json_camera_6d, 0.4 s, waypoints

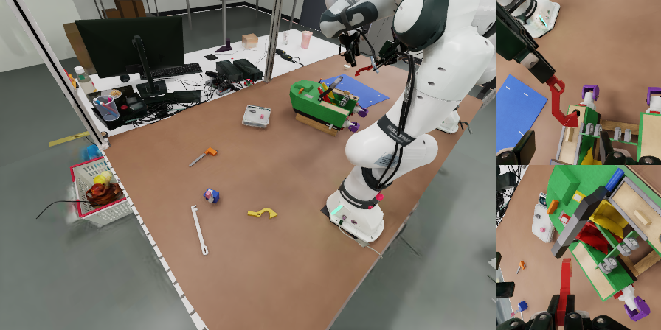R 613 -487 1025, -75 52 42, 65 42 64, 10. L 509 -498 1006, 58 48 66, -39 87 -29, 64. Camera 752, 7 -67 -74
{"right": {"position": [0.613, -0.487, 1.025], "rotation": [-0.155, -0.746, 0.647, 0.645, 0.420, 0.638], "gripper": 0.010}, "left": {"position": [0.509, -0.498, 1.006], "rotation": [0.714, 0.093, -0.694, -0.391, 0.875, -0.286], "gripper": 0.064}}

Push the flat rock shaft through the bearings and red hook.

{"right": {"position": [0.609, -0.477, 1.021], "rotation": [-0.295, -0.818, 0.494, 0.626, 0.224, 0.746], "gripper": 0.000}, "left": {"position": [0.455, -0.477, 0.979], "rotation": [0.852, 0.013, -0.524, -0.298, 0.834, -0.464], "gripper": 0.064}}
